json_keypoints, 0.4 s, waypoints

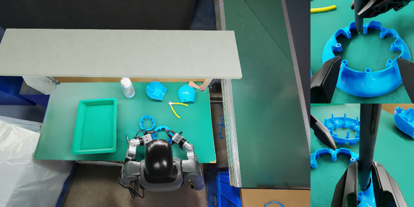R 220 -61 57, 66 71 -23, 75 -64 15, 14. L 185 13 31, 24 -90 -36, -97 -25 -1, 69. Camera 30 23 1143, 34 0 -94, -3 -100 -1
{"right": {"points": [141.0, -146.5, 84.8, 207.4, -49.9, 54.1, 232.8, -71.7, 59.1]}, "left": {"points": [156.6, 121.1, 74.0, 141.8, 1.5, 30.6, 228.4, 24.1, 31.0]}}

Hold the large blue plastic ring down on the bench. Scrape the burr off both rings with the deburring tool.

{"right": {"points": [152.6, -153.7, 90.3, 193.8, -46.5, 54.1, 212.0, -54.9, 55.6]}, "left": {"points": [150.7, 128.6, 59.6, 135.2, 11.4, 10.7, 219.9, 36.2, 4.6]}}
